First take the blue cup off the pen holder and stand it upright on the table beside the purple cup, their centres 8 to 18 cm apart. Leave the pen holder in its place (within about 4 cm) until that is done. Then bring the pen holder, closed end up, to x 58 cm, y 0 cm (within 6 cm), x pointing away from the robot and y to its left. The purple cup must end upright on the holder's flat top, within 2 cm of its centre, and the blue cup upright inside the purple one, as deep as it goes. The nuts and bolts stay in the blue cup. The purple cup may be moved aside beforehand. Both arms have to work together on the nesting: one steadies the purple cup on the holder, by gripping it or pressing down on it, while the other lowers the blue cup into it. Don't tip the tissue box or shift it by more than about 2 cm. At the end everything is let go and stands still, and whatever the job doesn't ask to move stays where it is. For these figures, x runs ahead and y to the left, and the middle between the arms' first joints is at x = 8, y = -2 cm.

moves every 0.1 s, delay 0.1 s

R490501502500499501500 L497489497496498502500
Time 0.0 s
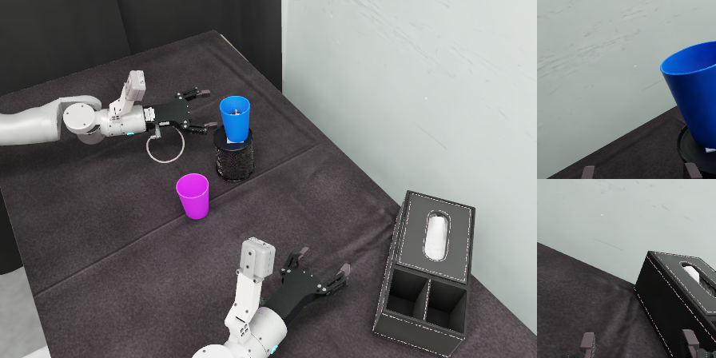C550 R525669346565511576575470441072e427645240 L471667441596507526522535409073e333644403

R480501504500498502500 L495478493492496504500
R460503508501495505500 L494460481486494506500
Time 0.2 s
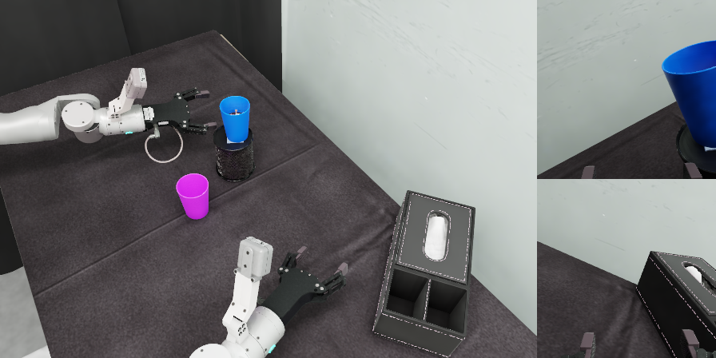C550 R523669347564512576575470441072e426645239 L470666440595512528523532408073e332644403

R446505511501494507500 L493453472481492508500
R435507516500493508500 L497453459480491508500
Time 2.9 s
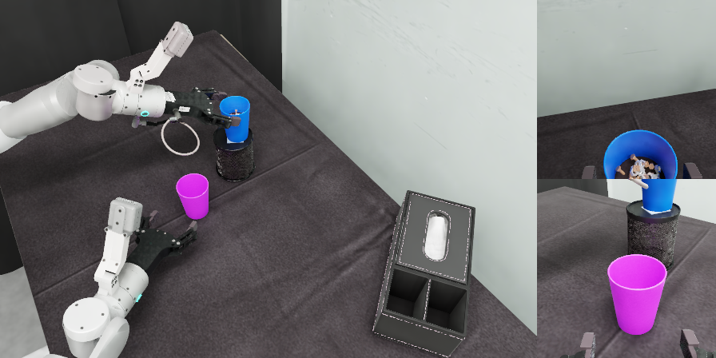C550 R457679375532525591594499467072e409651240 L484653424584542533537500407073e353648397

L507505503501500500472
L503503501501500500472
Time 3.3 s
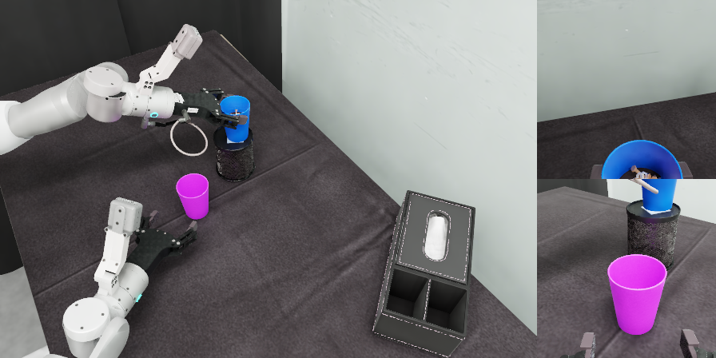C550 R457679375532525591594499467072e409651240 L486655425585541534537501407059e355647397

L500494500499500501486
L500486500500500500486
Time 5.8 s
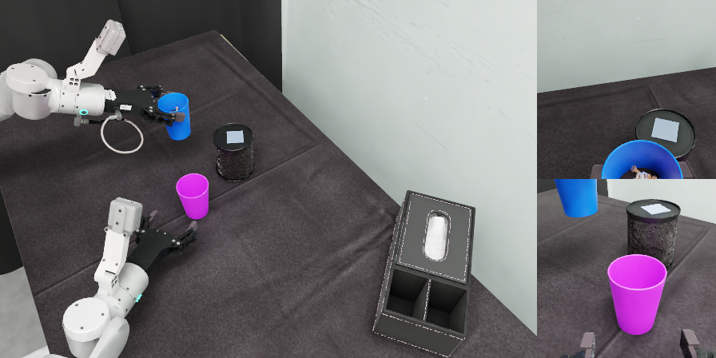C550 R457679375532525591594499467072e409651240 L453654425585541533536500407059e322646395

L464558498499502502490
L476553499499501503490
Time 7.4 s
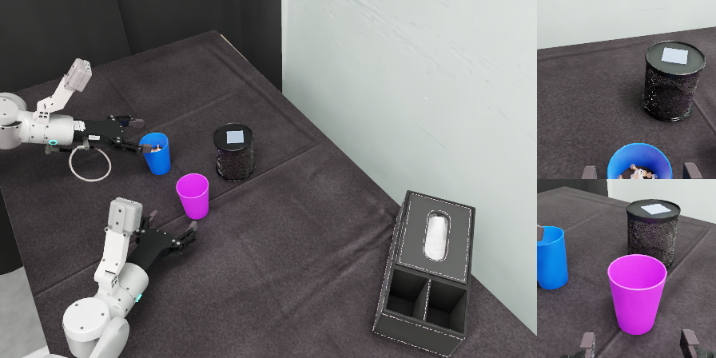C550 R457679375532525591594499467072e409651240 L436669423585542531535500406072e302638391

L497499500
L498502500
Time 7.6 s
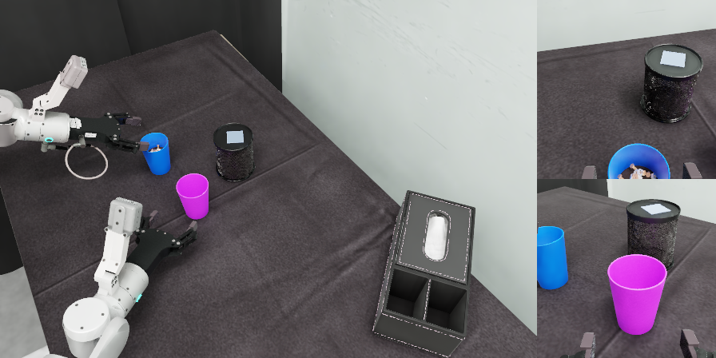C550 R457679375532525591594499467072e409651240 L436668423585542531535500406072e302638391

L499502500
L499502499
L499502499
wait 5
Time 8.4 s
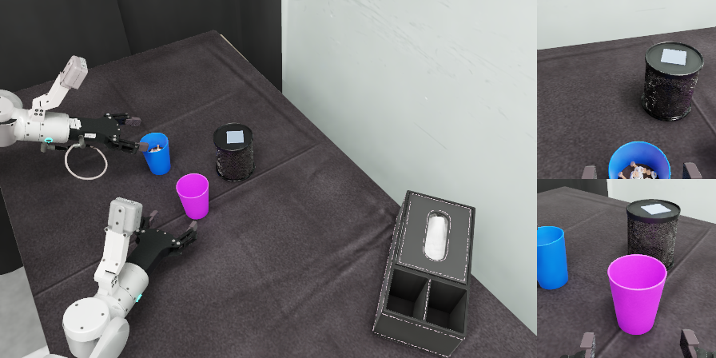C550 R457679375532525591594499467072e410651240 L435669423585543531535500406072e302638391

hold
R504502509
R507505518
R511507528
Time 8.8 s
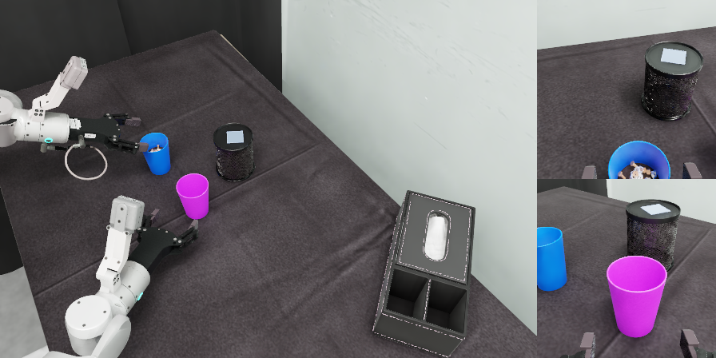C550 R458680379533525591594499467072e410652243 L435669423585543531535500406072e302638391

R513509534501500501500
R513507533
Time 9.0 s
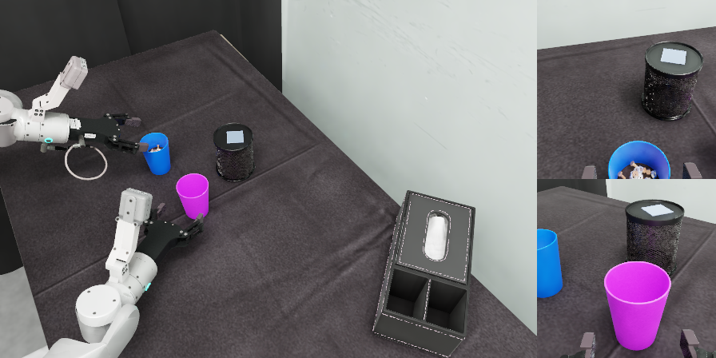C550 R461682385533524591594500467072e412653249 L435669423585543531535500406072e302638391

R511506529
R508504522
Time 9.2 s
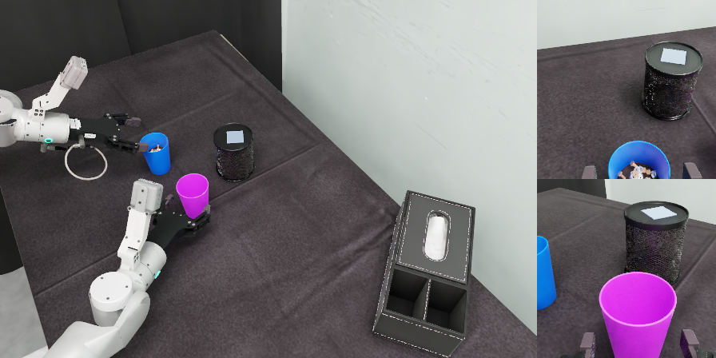C550 R462683389533524591594500466072e413654254 L435669423585543531535500406072e302638391

R505504517
R502502509500500500468
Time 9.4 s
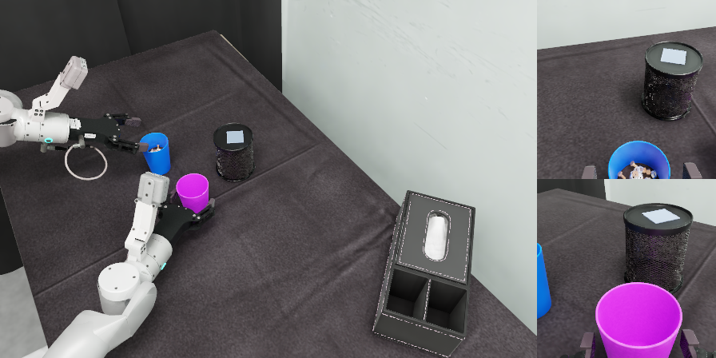C550 R464684394533524591594500466072e414655259 L435669423585543531535500406072e302638391

R501501504500500500468
R500501501500500500478
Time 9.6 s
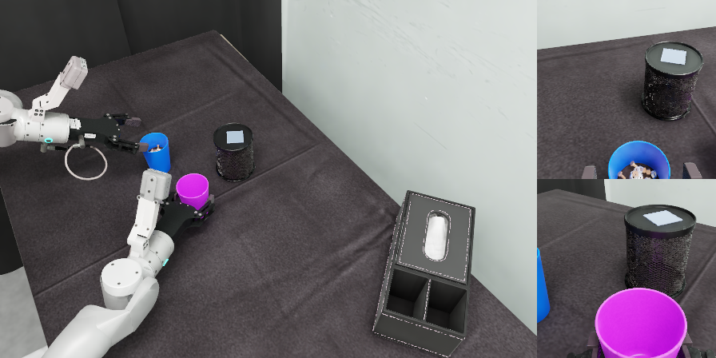C550 R464684395533524591594500466060e414655260 L435669423585543531535500406072e302638391

R500501500500500500484
R502492496500500500484 L509498496
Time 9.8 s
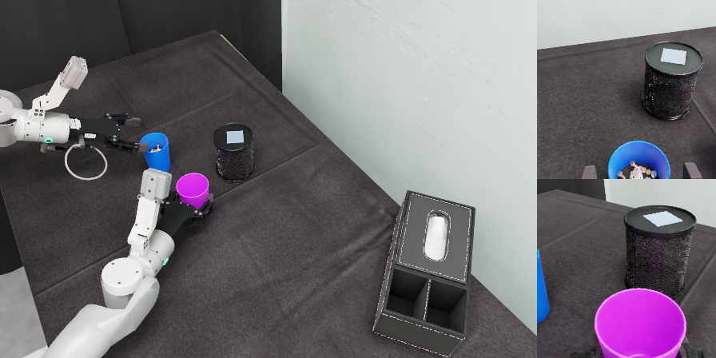C550 R464684395533524591594500466057e415655260 L435669423585543531535500406072e302638391

R505483492500500500484 L518496492
R514469480 L537492485500499499500
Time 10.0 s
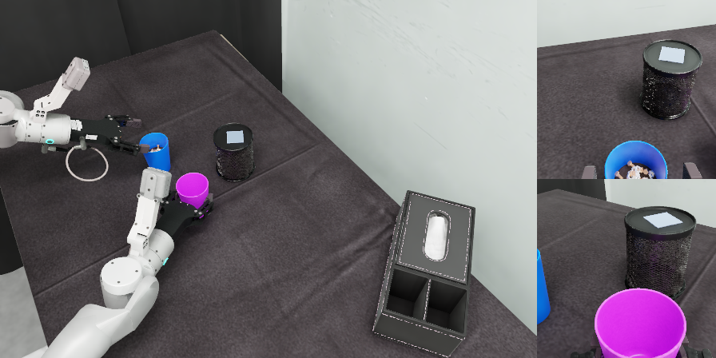C550 R465682394533524591594500466057e415655259 L437669421584544531535500406072e304639391

R521462469 L550492481500497499500
R529461458 L559498478499490500500
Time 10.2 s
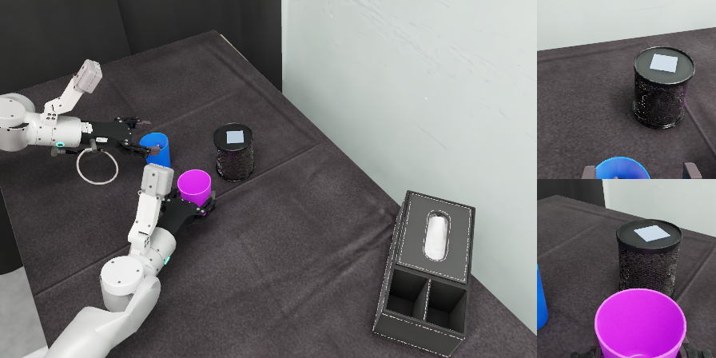C550 R467676390532524591594501467057e416654255 L444668419583544533537501407072e311644390

R532464453 L562506479498483501500
R535470449500503499490 L553514480496480502500
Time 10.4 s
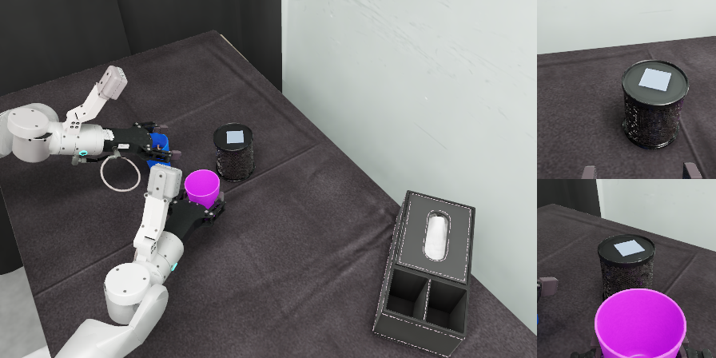C550 R473668382532524592594501467057e418651248 L454669416579545542546502411072e325651385

R536473447500505499490 L542519486496479502500
R534480448499507499490 L526517492497484502500
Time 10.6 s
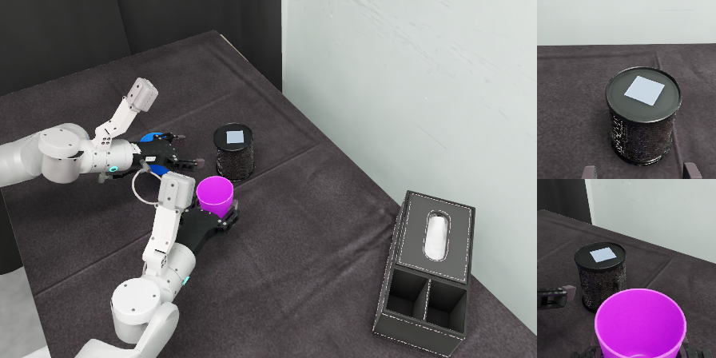C550 R480662372535523591593501464057e420648240 L464673413571547552559501419072e339656376

R534484449499509499490 L517513493498490501500
R525490462499507500490 L508505499499495501500e514498505
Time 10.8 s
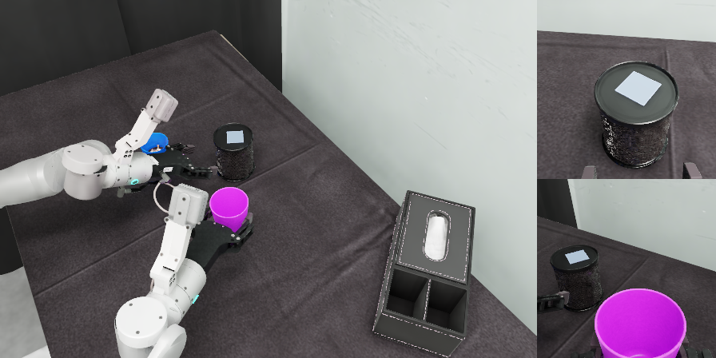C550 R487658362539523589591500459057e420645234 L468676411565549558567500426072e348657370

R518495473499505500490 L505501499e506498514
R508498487 L502496503
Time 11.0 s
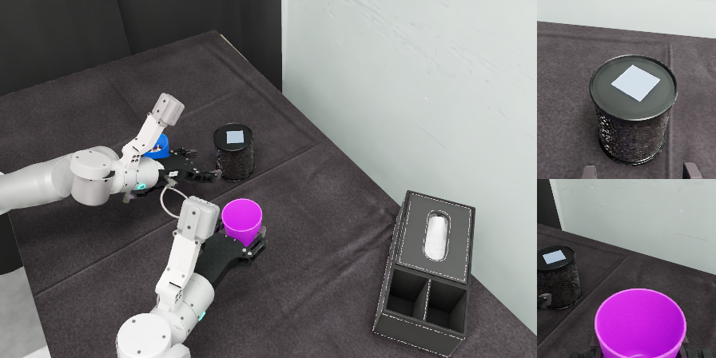C550 R492656355544524587589500455057e419643230 L469678410563551559569500427072e350657370

R502500494 L502498501
L501499501
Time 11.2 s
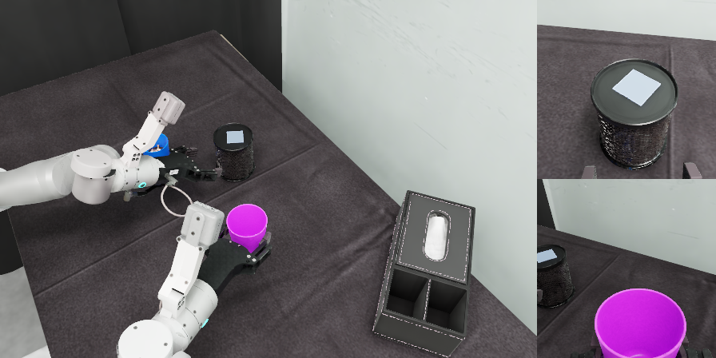C550 R493656353545524586589500454057e418643229 L469677410563551559569500427072e350657372

hold
hold
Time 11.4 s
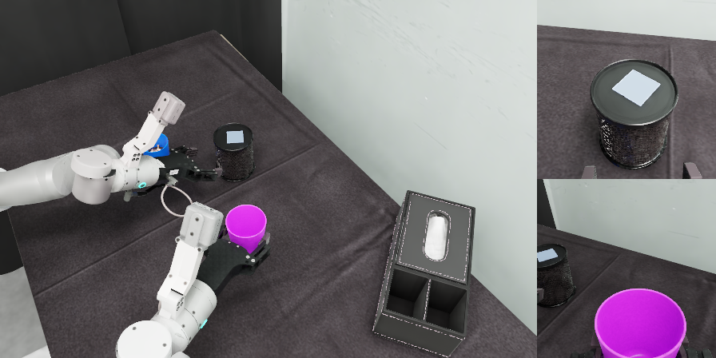C550 R493656353545524586589500454057e418642229 L469677411563550559569500427072e351656372

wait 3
L506505506
L512509512
L517513518501500499500
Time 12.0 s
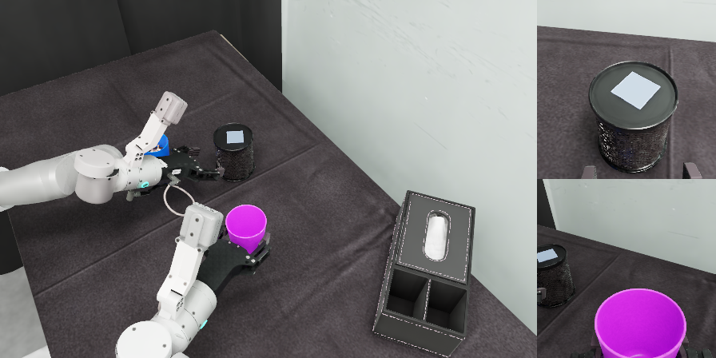C550 R493656352545524586589500454057e418642228 L471678412563550559569500427072e352656373

L519514521e516493520
L514512518e514493519
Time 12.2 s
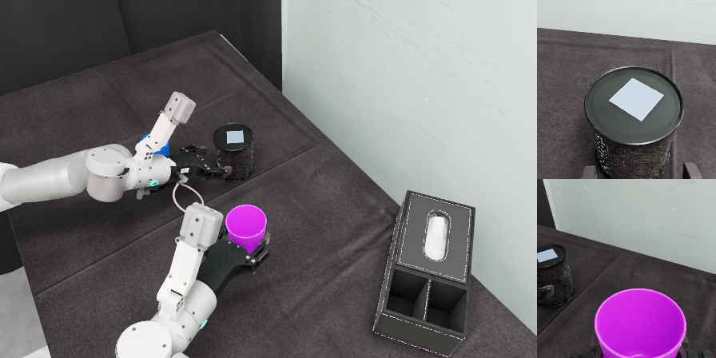C550 R493656352545524586589500454057e418642228 L475681415564550559569499427072e354655375

L511506513
L508505506
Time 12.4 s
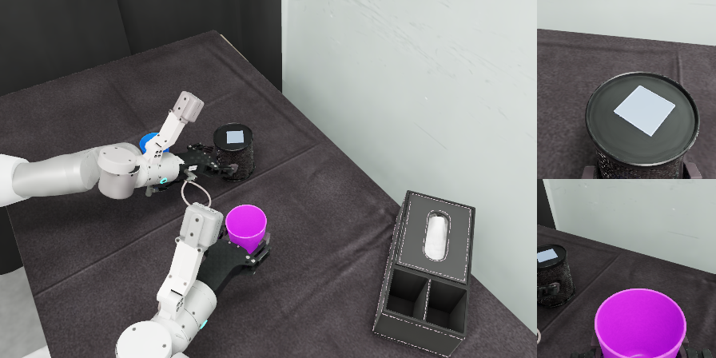C550 R493656352545524586589500454057e418642228 L477683419563549560569500428072e357654379

L506505505
L504503502500500500485
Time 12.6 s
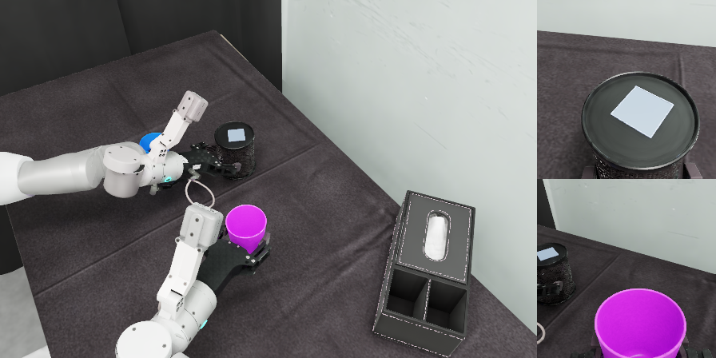C550 R493656352545524586589500454057e418642228 L479684420563549560569500427072e358654380

L503502500500500500485e503497508
L502501499500500500486e502497508
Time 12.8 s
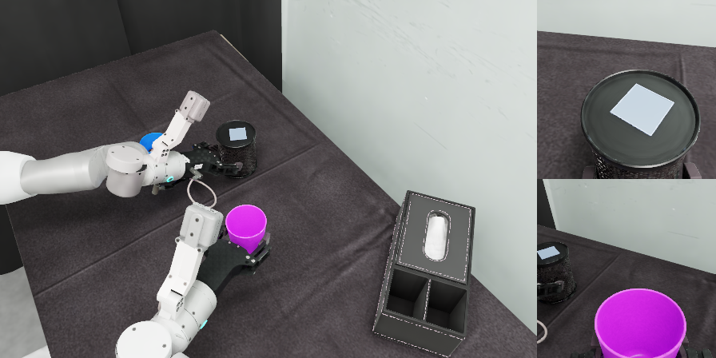C550 R493656352545524586589500454057e418642228 L479684421563549560569500428072e359653380

L501501499500500501487
L500493499500500501487
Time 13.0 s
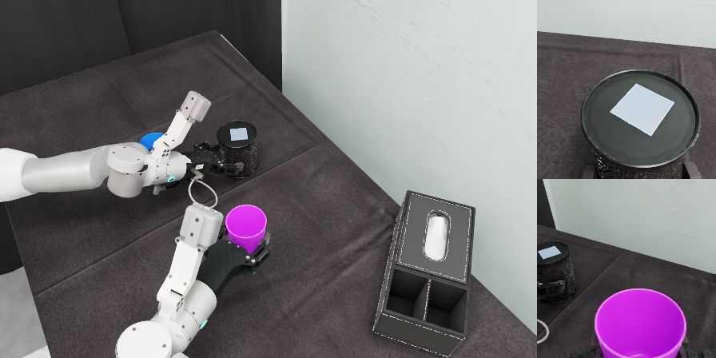C550 R493656352545524586589500454057e418642228 L480684421563549560569500428071e359653382

L500485499
L501486500
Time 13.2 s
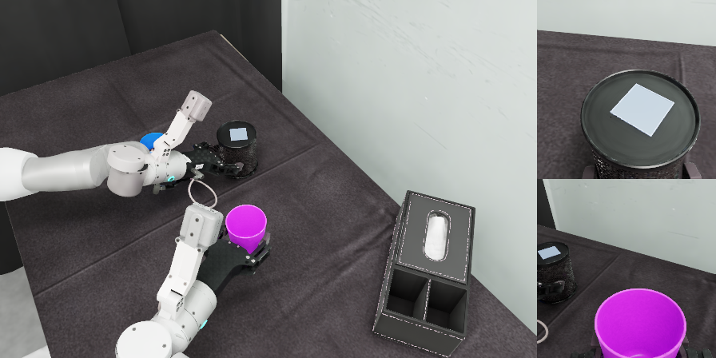C550 R493656352545524586589500454057e418642228 L479683420562550560569501428071e359653382

L501492501
hold
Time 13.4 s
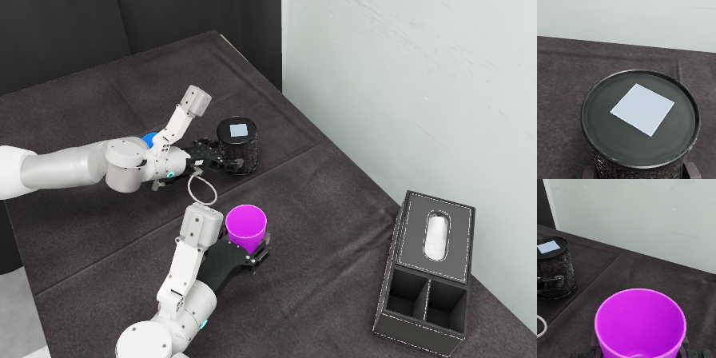C550 R493656352545524586589500454057e418642228 L480681421563550560569500428071e360653382

hold
hold
